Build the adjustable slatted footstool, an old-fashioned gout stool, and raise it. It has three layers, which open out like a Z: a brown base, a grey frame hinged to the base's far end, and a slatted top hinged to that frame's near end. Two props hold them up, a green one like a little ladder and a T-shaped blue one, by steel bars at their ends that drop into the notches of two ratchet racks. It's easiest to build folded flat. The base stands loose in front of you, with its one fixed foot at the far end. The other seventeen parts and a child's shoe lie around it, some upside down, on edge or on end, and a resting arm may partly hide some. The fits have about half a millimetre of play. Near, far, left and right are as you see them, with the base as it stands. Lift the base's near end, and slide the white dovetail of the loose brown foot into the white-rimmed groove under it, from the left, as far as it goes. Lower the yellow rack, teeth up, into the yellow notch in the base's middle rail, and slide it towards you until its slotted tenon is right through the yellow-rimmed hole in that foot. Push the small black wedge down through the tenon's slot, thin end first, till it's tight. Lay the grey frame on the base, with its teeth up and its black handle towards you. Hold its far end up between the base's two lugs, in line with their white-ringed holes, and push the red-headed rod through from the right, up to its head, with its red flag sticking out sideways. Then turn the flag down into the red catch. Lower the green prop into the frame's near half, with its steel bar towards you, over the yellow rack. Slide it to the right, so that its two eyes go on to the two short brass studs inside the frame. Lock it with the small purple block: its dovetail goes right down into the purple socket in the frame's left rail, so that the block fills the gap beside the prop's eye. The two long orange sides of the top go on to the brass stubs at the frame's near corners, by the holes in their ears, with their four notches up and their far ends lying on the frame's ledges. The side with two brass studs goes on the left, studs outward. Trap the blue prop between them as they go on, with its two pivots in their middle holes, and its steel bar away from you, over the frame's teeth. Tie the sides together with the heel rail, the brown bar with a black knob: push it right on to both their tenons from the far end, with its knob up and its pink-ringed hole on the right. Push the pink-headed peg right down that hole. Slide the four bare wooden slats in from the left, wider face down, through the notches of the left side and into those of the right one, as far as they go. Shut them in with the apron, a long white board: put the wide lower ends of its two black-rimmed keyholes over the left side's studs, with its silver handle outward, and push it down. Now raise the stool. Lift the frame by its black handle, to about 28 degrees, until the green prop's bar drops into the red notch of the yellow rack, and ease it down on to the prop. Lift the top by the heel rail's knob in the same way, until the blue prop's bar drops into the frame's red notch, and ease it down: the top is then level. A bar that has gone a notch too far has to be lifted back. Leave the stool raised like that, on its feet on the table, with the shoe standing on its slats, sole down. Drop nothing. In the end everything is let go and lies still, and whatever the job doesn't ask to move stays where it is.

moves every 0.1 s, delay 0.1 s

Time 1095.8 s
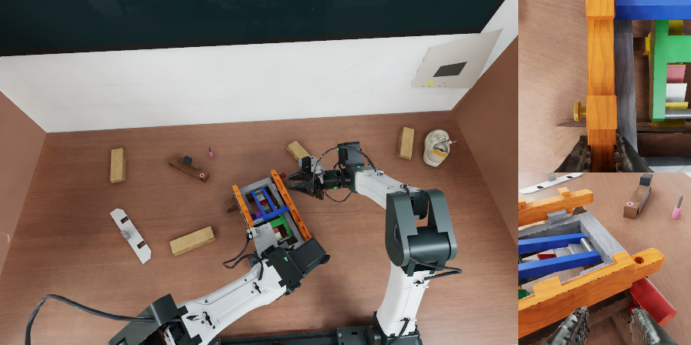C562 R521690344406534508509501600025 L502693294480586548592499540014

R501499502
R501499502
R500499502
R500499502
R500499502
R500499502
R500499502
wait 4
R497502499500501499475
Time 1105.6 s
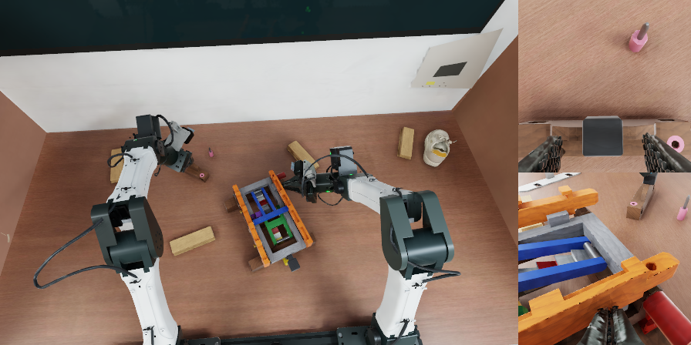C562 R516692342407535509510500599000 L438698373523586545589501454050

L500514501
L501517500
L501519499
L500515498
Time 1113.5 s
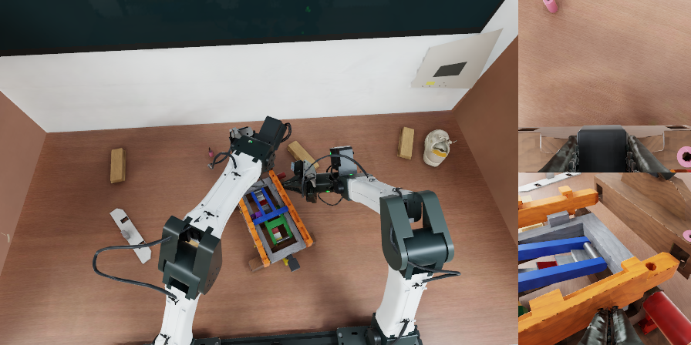C562 R516692342407535509510500599000 L490680357479586546591500541026

L503502498
L503502498
L503502498
L503502499
L503502499
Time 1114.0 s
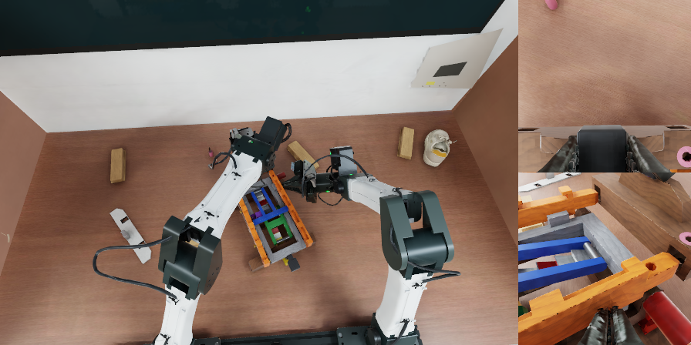C562 R516692342407535509510500599000 L491680356480587545591500541026

hold
hold
hold
hold
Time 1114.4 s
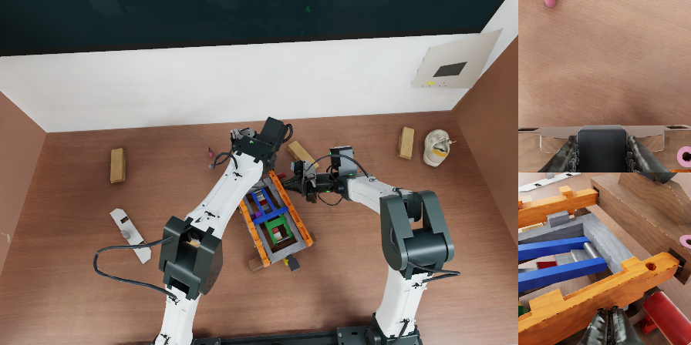C562 R516692342407535509510500599000 L491680356480587545591499542026

L500502499
L502502498499501500490
L503503496
L503503494497501500490
L502503495
L502502497
L502502498
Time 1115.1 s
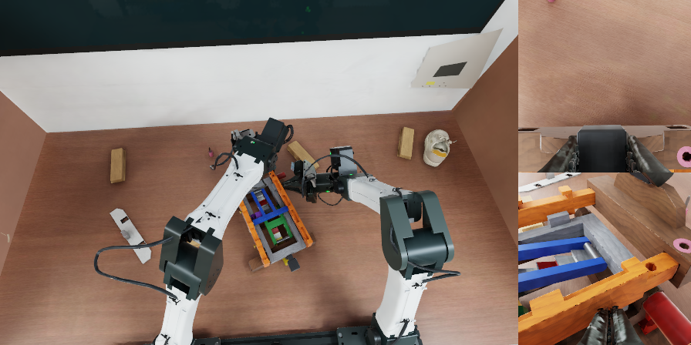C562 R516692342407535509510500599000 L491680355480588544591500542026

L502502499
L502502499
L502502499
L502502499
L502502499
L502502499
L502502499
L502502499
L502502500
L501502499
L501502500
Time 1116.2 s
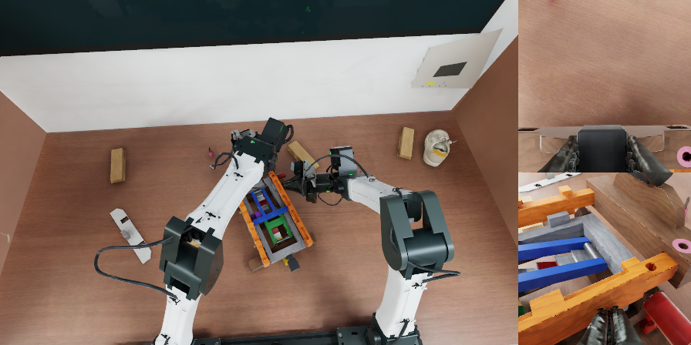C562 R516692342407535509510500599000 L491680354480588544591500542026

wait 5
L502502495
L504503491499501500490
L506504487499502500490
L507505483498502499490
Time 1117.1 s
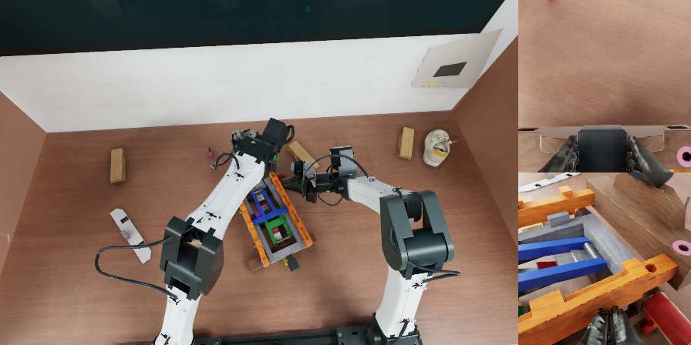C562 R516692342407535509510500599000 L492680354480587545591500541026

L508505480497502499490
L509506478496503499490
L510506477495503498490
L511506475494503498490
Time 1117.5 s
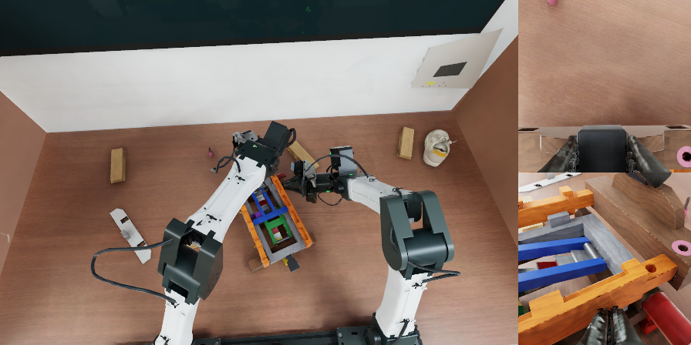C562 R516692342407535509510500600000 L492680354478585547590500543026

L512506474493504497490
L513507473493505497490
L511507477494504497490
L510507478494504497490
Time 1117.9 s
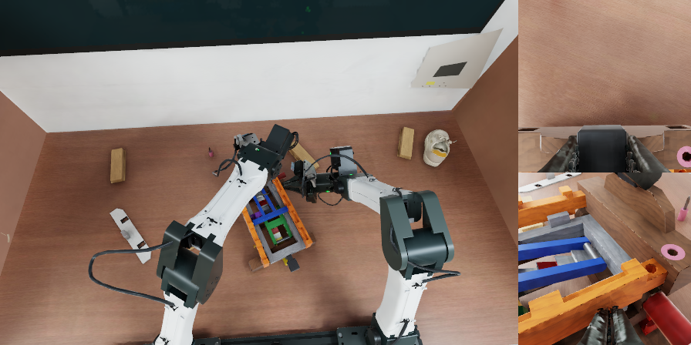C562 R516692342407535509510500600000 L493680351478585547591500542026

L510507479493503497490
L510507480493503497490
L509507480493503497490
L510507480493503497490
L510507480493503497490
L510507481493503497490
L509507481493503497490
L510503481494504496490
L511498481495504496490
L511499481495504496490
L510499481495504496490
L510499481495503496490
L510499481495503496490
L510499482495503496490
L510499482495503496490
L510499482495503496490
L510499482495503496490
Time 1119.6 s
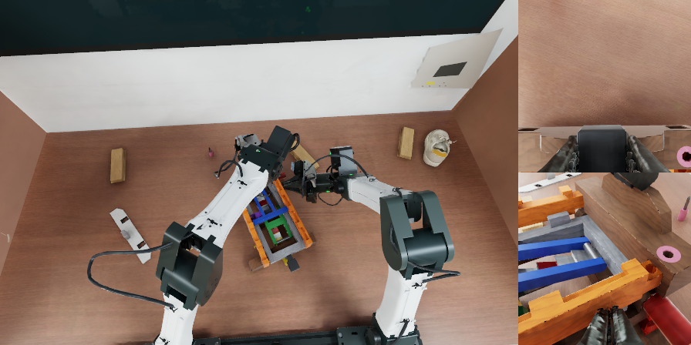C562 R516692342407535509510500600000 L494680351478585547591500541026

L510496482496503495490
L510493482497503495490
L510491482497503495490
L510488482497503494490
L509489484498503494490
L507489488499502494490
L505489489499502495490
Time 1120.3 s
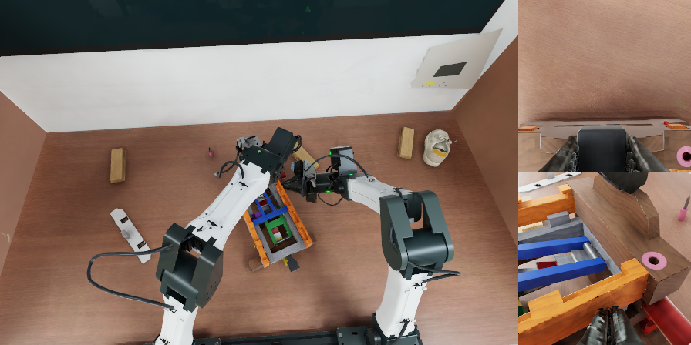C562 R516692342407535509510500599000 L495680349479587545592501540026

L505489489499502495490
L506489489499502495490
L506489489500502495490
L506489491500501495490
L506489490499502495490
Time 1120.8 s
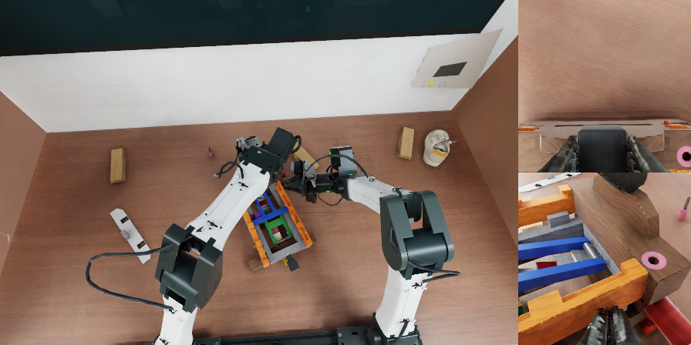C562 R516692342407535509510500600000 L495680349480587546592500540026

L506489491499502495490
L506489491500502495490
L505491493500501496522
L503493495500501497522
L502495497500500498518
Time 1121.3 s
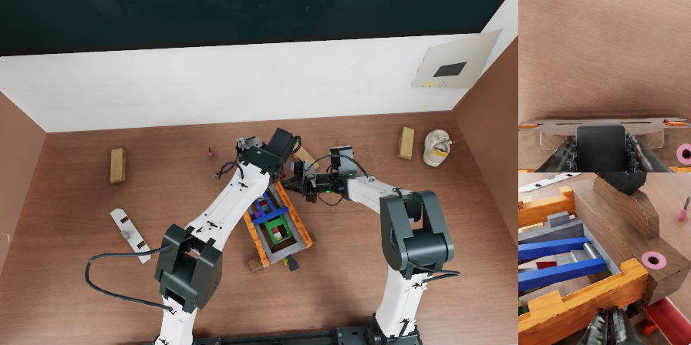C562 R516692342407535509510500600000 L497681346483588544593499538047

L492493505503497502500
L486494509504496503500
L486495510504496504500
L486495510504496504500
L486495510504496504500
L486495510504496504500
L486495510504496504500
